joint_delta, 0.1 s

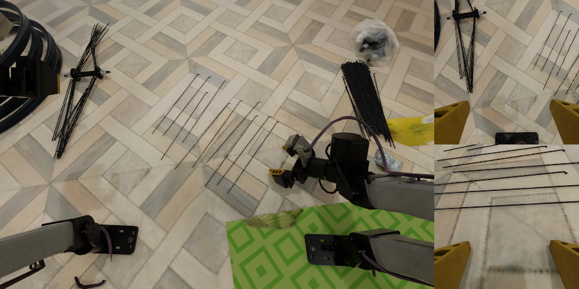R joints 10 84 13 22 -39 -30, 243 -183 19, 40 71 -58, 84 -54 -8, 94. L joints 12 78 98 -84 6 10, 275 371 296, 45 -1 -89, 1 -100 2, 94. Camera 53 1 553, 40 3 -91, 4 -100 -1

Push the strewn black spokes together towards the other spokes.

R520621488708529528500
